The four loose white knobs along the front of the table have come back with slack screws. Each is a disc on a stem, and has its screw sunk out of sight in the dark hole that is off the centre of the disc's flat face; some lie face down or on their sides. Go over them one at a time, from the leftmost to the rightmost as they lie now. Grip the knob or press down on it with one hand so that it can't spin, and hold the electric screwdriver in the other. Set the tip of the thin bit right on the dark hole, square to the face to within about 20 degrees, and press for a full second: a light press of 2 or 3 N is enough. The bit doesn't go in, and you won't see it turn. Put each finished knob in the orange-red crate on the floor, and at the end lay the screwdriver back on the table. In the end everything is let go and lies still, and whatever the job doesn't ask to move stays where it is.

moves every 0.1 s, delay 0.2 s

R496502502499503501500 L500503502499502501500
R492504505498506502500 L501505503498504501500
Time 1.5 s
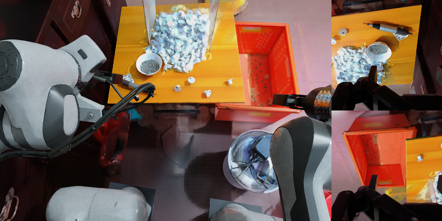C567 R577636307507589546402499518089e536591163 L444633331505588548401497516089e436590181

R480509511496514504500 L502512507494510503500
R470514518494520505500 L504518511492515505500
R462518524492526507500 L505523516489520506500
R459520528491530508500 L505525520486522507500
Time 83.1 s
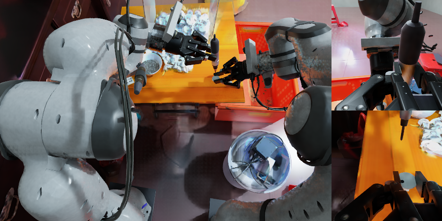C567 R537693362416554508509500600030e568581269 L532651359595520475475499403026e455573276

R496482499501506502490 L505505505
R496482499502505502490 L505504505
R496482499502504502490 L504504505
R496482499502503502490 L504504505
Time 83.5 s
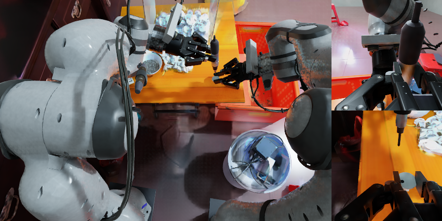C567 R537693362416553510513502599030e567580268 L533651359595520475475498403026e456573276

R496482500502503501490 L504504506
R495482500503503501490 L503503505
R495482500503503501490 L502502504
R495482499503503501490 L500501503
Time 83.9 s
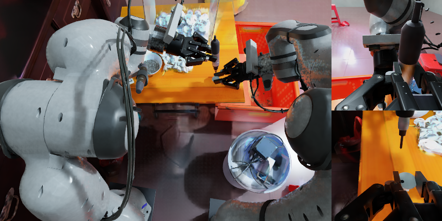C567 R538693362416553510514502599030e567580267 L534652360595519476476499403026e456573276

R495483499503503502490 L500500503
R495483499502503502490 L500500503
R495483499503503502490 L500500503
R495483500503503502490 L500500503
R495482500503503502490 L500500503
R495482500503502502490 L499500503
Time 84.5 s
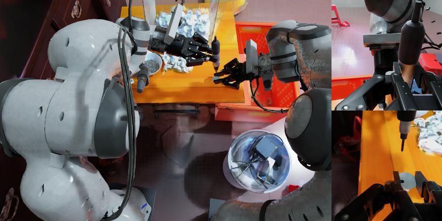C567 R537693362416553510514502599030e567580267 L534652360595519476476500403026e456574276

R495482500503502501490 L499500503
R495482500503502501490 L500499502
R495482500503502501490
R495483500503502502490
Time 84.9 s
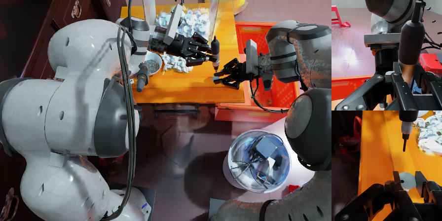C567 R537693362416553510514502599030e567579267 L533653360595519477476500403026e456574277

R495483500503502502490
R495485499502502501490
R495487498502502501490
R495488498502502502490
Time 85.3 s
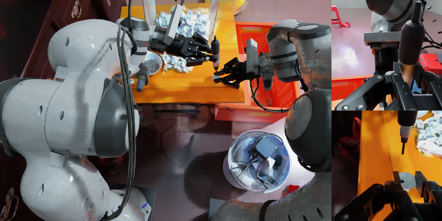C567 R537692362416553511514502599030e567579267 L534653360595519477476500403026e456574277

R495488499502502502490
R496489499
R496489500
R496489500
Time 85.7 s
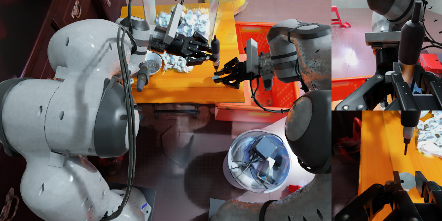C567 R537691362416553511515502599030e567579266 L534652361595519477476500403026e456574277

R496489500
R496489500
R496489500
R497490499
R497492498
R498495498
R499498499
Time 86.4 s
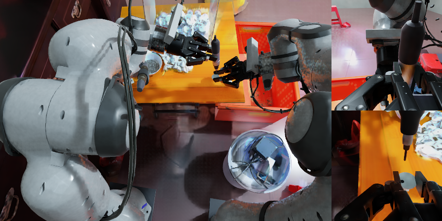C567 R536689362416552513516501599030e566578265 L534652361595519477476500403026e456574277

hold
hold
hold
hold
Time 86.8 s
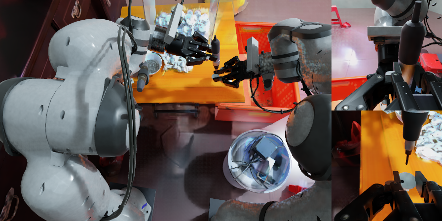C567 R536688361416552514516500599030e566577264 L534652361595519477476500403026e456574277

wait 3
R500502501
R500502501
R500502501 L500505499
L501510499
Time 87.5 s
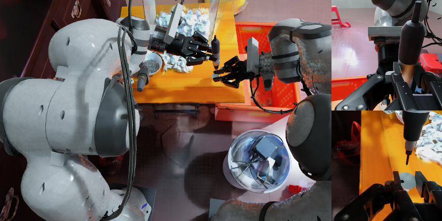C567 R536688361416552514516500599030e566577264 L534652361595519477476500403026e456574277

L501513499
L501514499
L501513499
L501512500
L501510500
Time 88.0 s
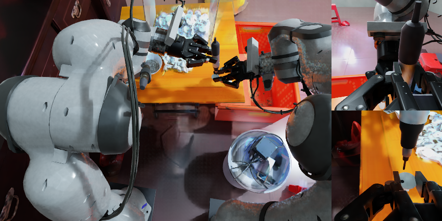C567 R536688361416552514516500599030e566577264 L534656360595519476476498403026e457575278

L501509500503500498490
L501507500503500498490
L501505501503500498490
L501503501503500498490
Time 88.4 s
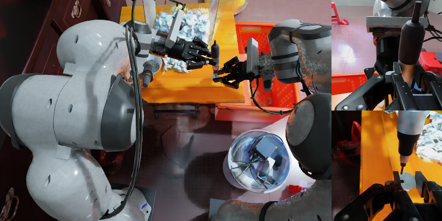C567 R536689361416552514516500599030e566577264 L534659360595520476475498403026e457575280

L501501501503500498490
L501500501503500498490
L501500501502500498490
hold
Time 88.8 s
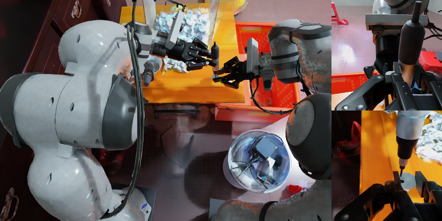C567 R536689361416552514516500599030e566577264 L534659360595520475475498403026e457576280

hold
hold
hold
hold
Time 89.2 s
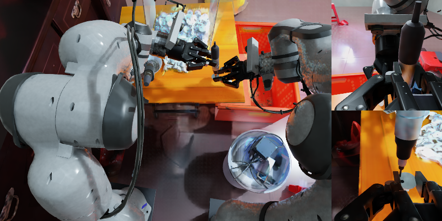C567 R536688362416552514516500599030e566577264 L534659360595519475475499403026e458576280

hold
hold
hold
hold
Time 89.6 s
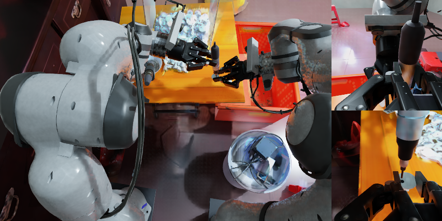C567 R536689362416552514516500599030e566577264 L534659360595518476475500403026e458576281

hold
L500505500
L501509500
L501512500
L501512500
L501512500
L501510500
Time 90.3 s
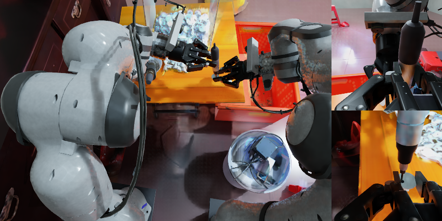C567 R536689362416552514516500599030e566577264 L535661360595518476475500403026e458577281

L501509500
R500497500 L501508500
R500497500 L501508499
R499497500 L500508499
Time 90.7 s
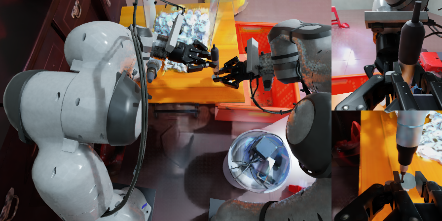C567 R537690362416552514516500599030e566578265 L535662360595517476475500403026e458577282

R499497500 L500508499
R499497500 L500508500
R499497500 L500508500
R499497500 L500508500
R499497500 L500508500
R499497500 L500508500
R499497499 L500508499
R499497499 L500507499
R499497499 L500507499
R499497499 L500507499
R499500499 L499505500
R499502499 L499503500
R499502499 L499503500
R499502499 L499503500
R499502499 L499502500
R499502499 L499502500
R499502499 L499502500
R499502499 L499502500
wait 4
L498493500
L497485500
L491471501
L485456501500500502490
R506502499 L473459504500500503490
